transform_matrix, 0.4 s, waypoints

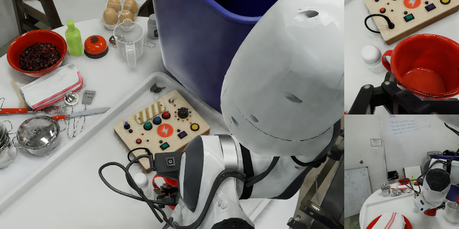R 443 125 89, 46 -43 -78, -75 -66 -7, 82. Camera 258 466 914, 30 -48 -82, -85 -53 0
matrix: 0.482 -0.747 0.457 0.443 -0.615 -0.661 -0.430 0.125 0.623 -0.074 -0.778 0.089; gripper: 0.082

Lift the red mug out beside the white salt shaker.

matrix: 0.501 -0.833 0.236 0.426 -0.801 -0.549 -0.239 0.140 0.329 -0.069 -0.942 0.091; gripper: 0.042
